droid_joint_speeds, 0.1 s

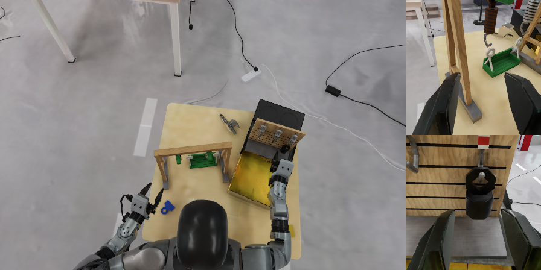R joints -19 -31 -5 -1 34 15 -14, 380 -293 118, 96 -24 -16, -25 -97 0, 42. L joints 62 77 14 -41 -50 -35 7, 206 182 161, 91 -38 -18, -39 -92 1, 42. Camera 9 22 1073, 42 1 -91, 7 -100 2

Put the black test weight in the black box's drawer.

[0.01, 0.00, 0.02, 0.03, 0.01, -0.02, -0.01, 0.48, 0.00, 0.00, 0.00, 0.00, 0.00, 0.00, 0.00, 0.48]
